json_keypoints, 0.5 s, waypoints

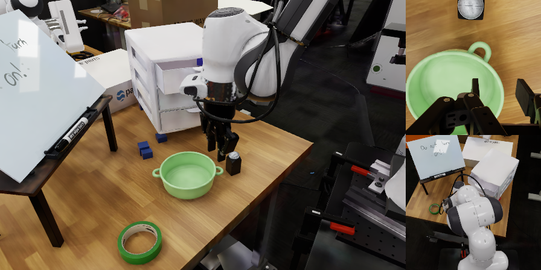R 464 146 127, 3 0 -100, -87 50 -2, 45. Camera 189 676 599, 42 -70 -57, -86 -51 0
{"arm": {"points": [461.0, 145.8, 246.9, 492.0, 129.7, 127.6, 436.2, 162.0, 126.2]}}

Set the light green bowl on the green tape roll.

{"arm": {"points": [476.1, 205.5, 235.9, 503.2, 189.6, 115.8, 448.1, 221.8, 116.1]}}
